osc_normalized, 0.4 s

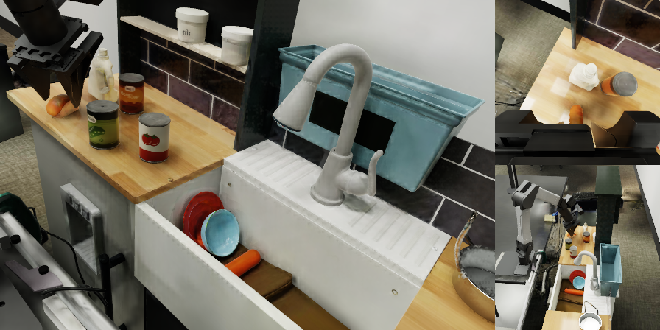R 226 264 178, 43 16 -89, 41 -91 4, 56. Camera -26 -315 442, 69 50 -52, 65 -74 15

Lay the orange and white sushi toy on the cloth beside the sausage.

[0.015, 0.010, -0.034, 0.002, 0.007, -0.003, -0.50]
